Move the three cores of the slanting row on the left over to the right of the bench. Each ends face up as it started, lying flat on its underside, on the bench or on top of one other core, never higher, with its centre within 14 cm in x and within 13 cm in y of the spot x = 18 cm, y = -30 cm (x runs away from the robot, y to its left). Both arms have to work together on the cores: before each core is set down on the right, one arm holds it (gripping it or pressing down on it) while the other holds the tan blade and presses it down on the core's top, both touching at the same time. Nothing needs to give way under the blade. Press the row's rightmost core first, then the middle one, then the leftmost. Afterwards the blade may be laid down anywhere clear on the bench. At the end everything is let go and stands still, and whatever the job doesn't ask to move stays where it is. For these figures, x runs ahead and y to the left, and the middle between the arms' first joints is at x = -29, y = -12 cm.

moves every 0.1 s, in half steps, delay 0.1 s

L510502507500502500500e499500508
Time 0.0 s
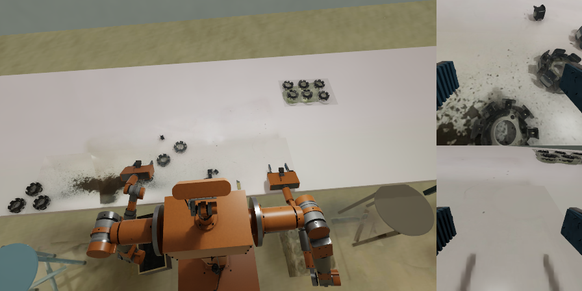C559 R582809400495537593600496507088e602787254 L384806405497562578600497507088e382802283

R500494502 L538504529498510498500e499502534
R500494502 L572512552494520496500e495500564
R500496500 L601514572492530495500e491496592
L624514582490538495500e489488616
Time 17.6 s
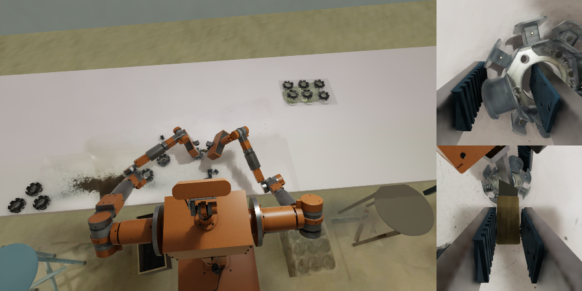C559 R478805423449584517532500595019e558783358 L458825435522597511545500411036e388759369

R496528500500498502490 L502504498
R496526500502498504490
R498526500 Le519520487
R496528498 Le523524486
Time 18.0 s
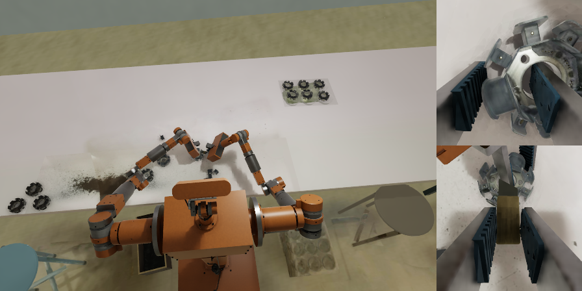C559 R477811424447583517531500595019e559785355 L458826435523597511545500411036e390761368

R496526498500500502490 L504502496
R496526500500500504490
R496526500
R498522500502500502490
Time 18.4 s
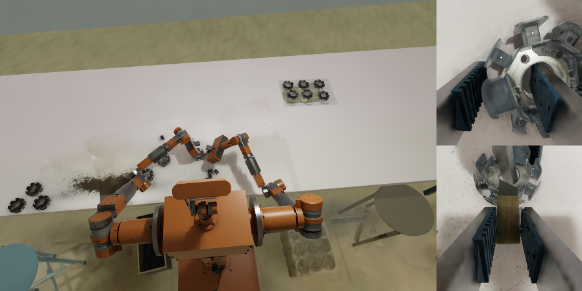C559 R476816424445582518531500595019e559787352 L459826435523597511545500411036e392763367

R498518500 Le515514491
R498516498 Le515512491
R498514498
R500514500
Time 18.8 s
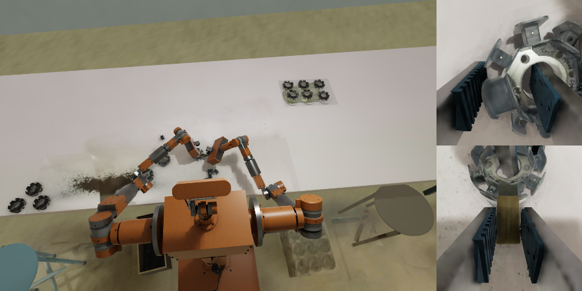C559 R476820424444581519531500595019e560788350 L458826435523597511545500411036e393765366

R500514500
R500512498
R502508498
R502506498
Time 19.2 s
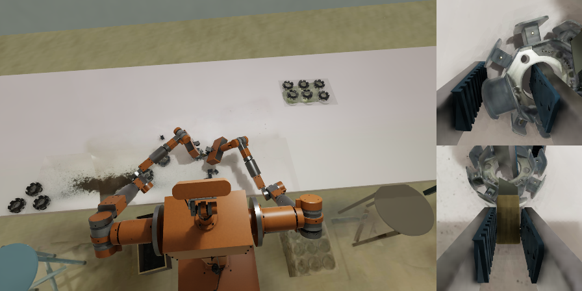C559 R475820424443580519531499595019e560788350 L458826435523597512545500411036e394765366

R502508498
R502508498
R502508498
R502506498
R502504498
R502494498
R502484498
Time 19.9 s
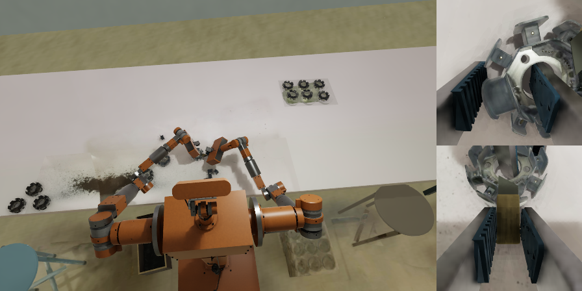C559 R475821424444580519531499595019e560788350 L458826435523597512545500411036e394765365

R502488498
R500484500 L498490500
R500476500 L500480500e506500500
R500472502 L500478500e508498503
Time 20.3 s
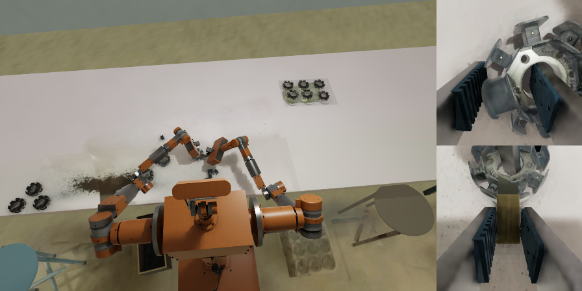C559 R476820423445582517531500595019e560788350 L458825434523597511545499411036e394765365

R500472502 L502476500
R498472502 L500476502
R500472502 L500476502
R500474500 L500476502
